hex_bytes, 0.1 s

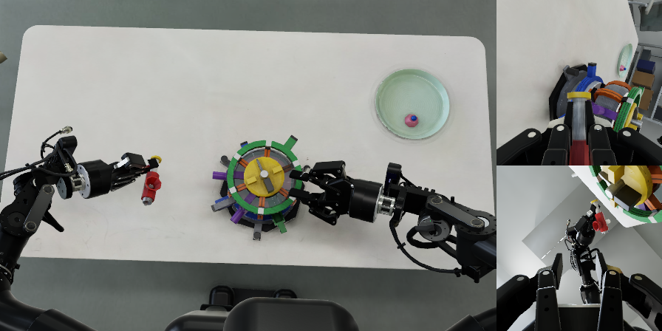R 92 1053 191, -92 27 28, 0 72 -69, 42. L -216 1192 256, 75 57 32, 49 -82 31, 14. Camera 1358, 0 98 21, 100 0 0

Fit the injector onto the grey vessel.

7D18088138177AD79C8367978568287A27C27DCFFF
